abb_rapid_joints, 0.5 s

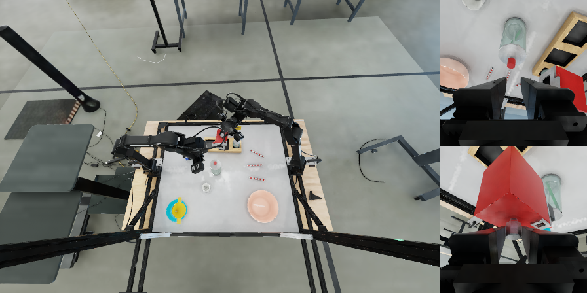R joints -27 116 118 -66 -33 -64, 140 6 243, -30 58 -76, -75 -63 -18, 20. L joints -1 86 87 -65 -3 -16, 1 112 245, 5 -44 -90, 97 25 -7, 19. Camera -295 0 1026, 42 2 -91, 0 -100 -3
T_ROB_R: MoveAbsJ [-27.3,115.6,118.4,-65.9,-32.6,-63.7], vmax, fine, tool0;
T_ROB_R: g_MoveTo 20.2;
T_ROB_L: MoveAbsJ [-0.6,86.4,86.6,-65.2,-3.4,-15.7], vmax, fine, tool0;
T_ROB_L: g_MoveTo 18.6;

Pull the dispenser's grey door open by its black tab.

T_ROB_R: MoveAbsJ [-22.8,113.3,117.5,-66.6,-28.3,-54.1], vmax, fine, tool0;
T_ROB_R: g_MoveTo 0.0;
T_ROB_L: g_MoveTo 18.9;
